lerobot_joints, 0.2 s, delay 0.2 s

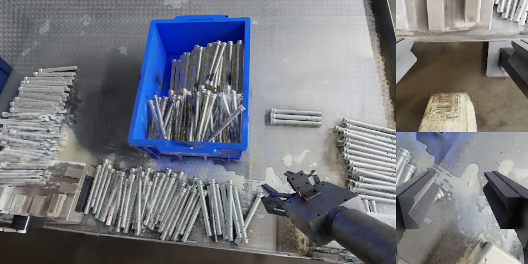R joints 148 -102 -98 -75 6 102 1, 454 -43 84, 40 27 -88, 55 -84 -1, 45. L joints 35 46 -66 -115 -80 129 -68, 318 467 147, 2 -1 -100, -1 -100 1, 82. Camera 338 45 650, 36 16 -92, 12 -98 -12
{"right_j1.pos": 147.8, "right_j2.pos": -101.9, "right_j3.pos": -98.4, "right_j4.pos": -74.6, "right_j5.pos": 5.8, "right_j6.pos": 102.3, "right_j7.pos": 1.5, "right_grip.pos": 54, "left_j1.pos": 34.8, "left_j2.pos": 46.3, "left_j3.pos": -65.6, "left_j4.pos": -114.9, "left_j5.pos": -80.5, "left_j6.pos": 129.5, "left_j7.pos": -67.8, "left_grip.pos": 99}

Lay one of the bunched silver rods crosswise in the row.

{"right_j1.pos": 158.9, "right_j2.pos": -114.8, "right_j3.pos": -101.0, "right_j4.pos": -59.3, "right_j5.pos": -1.2, "right_j6.pos": 103.1, "right_j7.pos": 37.0, "right_grip.pos": 68, "left_j1.pos": 34.4, "left_j2.pos": 46.3, "left_j3.pos": -65.6, "left_j4.pos": -114.5, "left_j5.pos": -80.5, "left_j6.pos": 129.7, "left_j7.pos": -67.6, "left_grip.pos": 99}
